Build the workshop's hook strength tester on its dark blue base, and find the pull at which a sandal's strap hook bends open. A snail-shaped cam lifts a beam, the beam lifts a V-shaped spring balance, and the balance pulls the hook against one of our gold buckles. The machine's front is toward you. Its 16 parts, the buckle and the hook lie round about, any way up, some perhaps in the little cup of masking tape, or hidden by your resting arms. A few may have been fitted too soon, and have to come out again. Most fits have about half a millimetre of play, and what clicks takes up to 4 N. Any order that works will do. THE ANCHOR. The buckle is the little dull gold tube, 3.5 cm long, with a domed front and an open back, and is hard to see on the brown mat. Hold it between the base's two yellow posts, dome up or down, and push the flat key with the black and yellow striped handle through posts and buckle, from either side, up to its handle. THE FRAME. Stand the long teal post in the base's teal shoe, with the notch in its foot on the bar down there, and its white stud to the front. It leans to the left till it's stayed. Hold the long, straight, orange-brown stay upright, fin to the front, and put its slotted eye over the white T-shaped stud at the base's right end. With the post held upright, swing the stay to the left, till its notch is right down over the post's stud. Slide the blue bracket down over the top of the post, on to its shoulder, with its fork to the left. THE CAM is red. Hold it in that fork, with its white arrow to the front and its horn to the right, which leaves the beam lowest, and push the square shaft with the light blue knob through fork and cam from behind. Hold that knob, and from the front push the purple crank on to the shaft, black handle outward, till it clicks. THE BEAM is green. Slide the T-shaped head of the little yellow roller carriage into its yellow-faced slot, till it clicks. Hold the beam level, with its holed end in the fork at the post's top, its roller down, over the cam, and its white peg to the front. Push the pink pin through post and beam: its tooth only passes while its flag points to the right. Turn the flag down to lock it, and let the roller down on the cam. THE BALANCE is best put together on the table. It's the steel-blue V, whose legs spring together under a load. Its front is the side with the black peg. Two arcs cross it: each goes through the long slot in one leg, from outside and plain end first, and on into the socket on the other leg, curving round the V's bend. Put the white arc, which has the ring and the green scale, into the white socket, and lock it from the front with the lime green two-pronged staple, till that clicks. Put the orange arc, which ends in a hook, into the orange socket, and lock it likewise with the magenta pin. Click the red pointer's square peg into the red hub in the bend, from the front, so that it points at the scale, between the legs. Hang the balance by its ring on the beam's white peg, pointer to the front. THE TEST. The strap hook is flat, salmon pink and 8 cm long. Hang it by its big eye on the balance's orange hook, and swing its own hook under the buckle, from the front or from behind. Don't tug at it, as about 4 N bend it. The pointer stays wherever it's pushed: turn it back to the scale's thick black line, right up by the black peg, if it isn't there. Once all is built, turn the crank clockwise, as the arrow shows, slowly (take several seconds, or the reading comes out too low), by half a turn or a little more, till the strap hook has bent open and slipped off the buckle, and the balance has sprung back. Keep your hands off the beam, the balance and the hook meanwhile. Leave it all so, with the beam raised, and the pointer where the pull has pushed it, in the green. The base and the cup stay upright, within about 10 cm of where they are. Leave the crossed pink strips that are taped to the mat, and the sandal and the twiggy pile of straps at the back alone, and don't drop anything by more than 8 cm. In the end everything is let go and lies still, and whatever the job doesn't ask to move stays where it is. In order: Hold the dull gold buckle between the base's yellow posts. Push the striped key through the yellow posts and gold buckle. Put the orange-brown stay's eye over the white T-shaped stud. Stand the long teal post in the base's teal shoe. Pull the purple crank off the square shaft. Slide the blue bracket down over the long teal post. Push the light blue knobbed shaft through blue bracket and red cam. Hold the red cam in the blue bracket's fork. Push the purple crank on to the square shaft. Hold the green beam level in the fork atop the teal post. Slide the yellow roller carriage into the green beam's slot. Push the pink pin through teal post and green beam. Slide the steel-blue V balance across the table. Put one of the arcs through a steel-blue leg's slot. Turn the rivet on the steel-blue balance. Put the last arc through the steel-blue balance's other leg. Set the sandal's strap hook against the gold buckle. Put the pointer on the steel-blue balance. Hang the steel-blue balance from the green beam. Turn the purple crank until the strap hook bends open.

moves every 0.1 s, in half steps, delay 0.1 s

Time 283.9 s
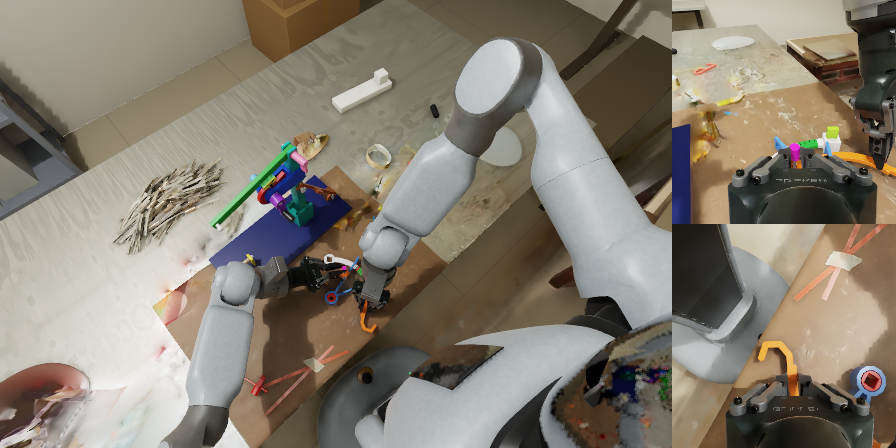C564 R520736301491596475405499531012e564589353 L510726329581550531536498407012e445667218

R503500509500486500490
R507500507497478501490
R507500514500478500490e511506505
R504502512503488499490e522516510
